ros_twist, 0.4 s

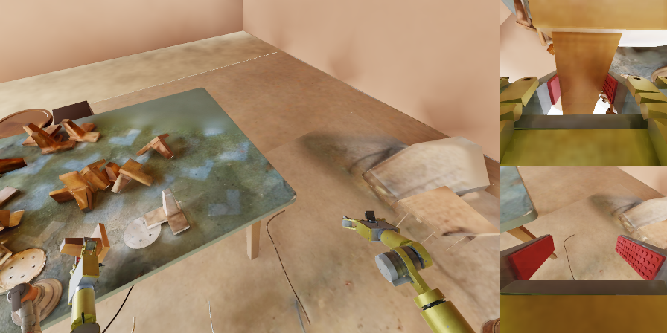R 552 -413 105, 72 0 -70, 0 -100 1, 83. L 412 555 150, 76 54 -35, -62 47 -63, 47. Base. Camera 60 0 915, 69 0 -72, 0 -100 0

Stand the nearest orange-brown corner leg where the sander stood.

right_twist: {linear: {x: 0.000, y: 0.000, z: 0.000}, angular: {x: 0.00, y: 0.00, z: 0.00}}
right_gripper: {position: 0.083}
left_twist: {linear: {x: -0.018, y: -0.004, z: -0.042}, angular: {x: 0.68, y: 0.17, z: -0.11}}
left_gripper: {position: 0.004}
cmd_vel: {linear: {x: 0.000, y: 0.000}, angular: {z: 0.000}}
